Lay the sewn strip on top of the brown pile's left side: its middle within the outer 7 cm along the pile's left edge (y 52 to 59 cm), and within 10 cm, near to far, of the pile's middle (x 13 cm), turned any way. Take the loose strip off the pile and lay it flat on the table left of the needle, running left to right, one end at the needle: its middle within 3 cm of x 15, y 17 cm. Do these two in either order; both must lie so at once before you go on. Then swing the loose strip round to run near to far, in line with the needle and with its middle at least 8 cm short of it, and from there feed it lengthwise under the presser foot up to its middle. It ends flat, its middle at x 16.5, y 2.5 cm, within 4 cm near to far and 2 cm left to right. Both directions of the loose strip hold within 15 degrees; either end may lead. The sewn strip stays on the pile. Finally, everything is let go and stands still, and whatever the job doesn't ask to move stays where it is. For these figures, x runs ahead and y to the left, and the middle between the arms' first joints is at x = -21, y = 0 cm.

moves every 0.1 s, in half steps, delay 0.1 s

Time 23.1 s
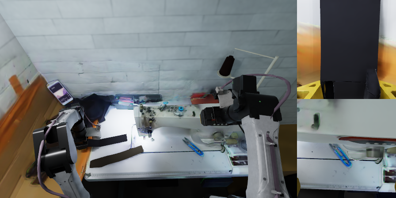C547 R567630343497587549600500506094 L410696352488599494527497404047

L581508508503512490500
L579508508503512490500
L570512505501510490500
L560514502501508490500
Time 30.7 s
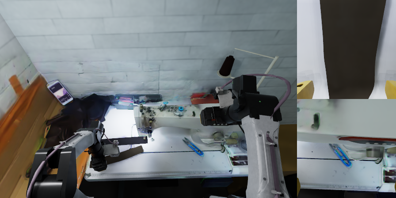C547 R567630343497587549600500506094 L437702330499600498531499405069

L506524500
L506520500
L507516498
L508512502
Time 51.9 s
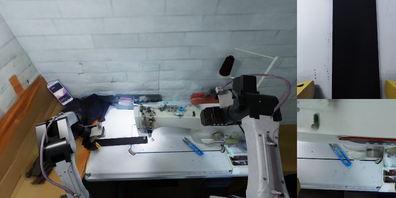C547 R567630343497587548600500506094 L429703358553585503507499400068

L499508491
L499506491497500501495
L497506491497500501495
L497506491495500503494
L495506490495500503494
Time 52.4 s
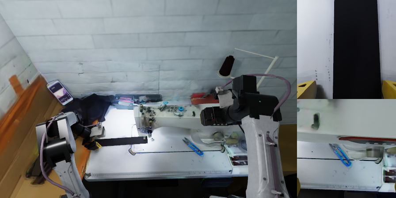C547 R567630343497587548600500506094 L430703359554584504508499400063

L495506490494500505494
L495506490494500505494
L495506490496500505494
L494506492496500505494
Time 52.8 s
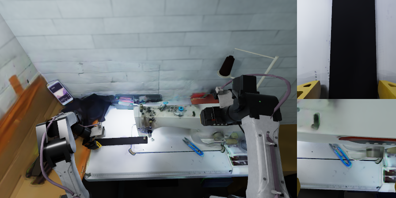C547 R567630343497587548600500506094 L430703358554584504508499400055

L494506492496500505494
L494506492496500505494
L494506492496500505494
L494506494497500503494
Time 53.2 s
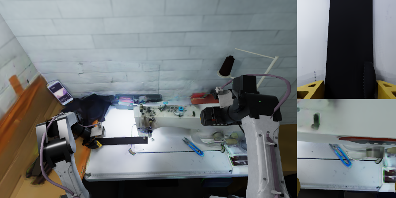C547 R567630343497587548600500506094 L430703358554584504508499400047

L494506492497500503494
L494506492497500503495
L494506494497502503507
L496486492
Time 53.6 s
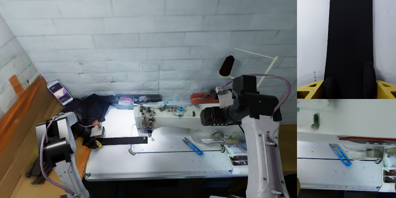C547 R567630343497587548600500506094 L430703358554584504508499400046

L494464494
L492466500
L489470515509500505500
L490470524513500506500
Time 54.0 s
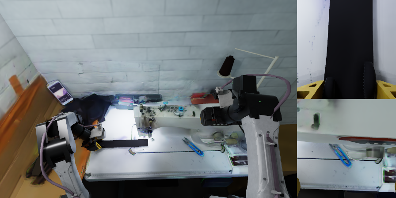C547 R567630343497587548600500506094 L431703354554584497508492401046

L490470524513500506500
L490470524513500504500
L490470524513500504500
L492472525513500504500
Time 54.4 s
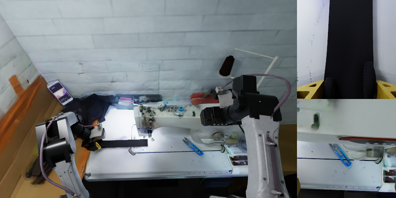C547 R567630343497587548600500506094 L430703354553585497508492401046

L495474524512500502500
L499480516509500499500
L501490509
L505496504
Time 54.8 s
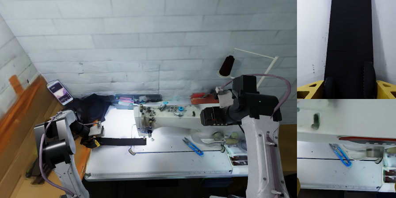C547 R567630343497587548600500506094 L429700357551586501508496400046

L506496502
L506498502
L504498501
hold
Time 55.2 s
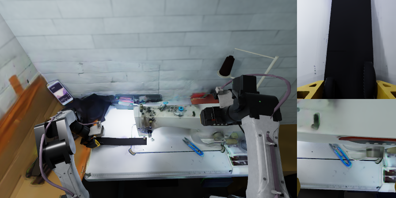C547 R567630343497587548600500506094 L429699357552585501508497400046

L507498477501488498500
L512498454500476500500
L525498426498464499500
L531502413492454498500
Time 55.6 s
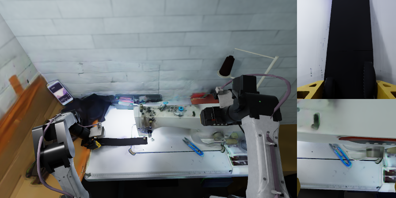C547 R567630343497587548600500506094 L431698354551586507512501401046

L525508426489460495500
L529512427487456494500
L534516425489452495500
L533514428487458494500
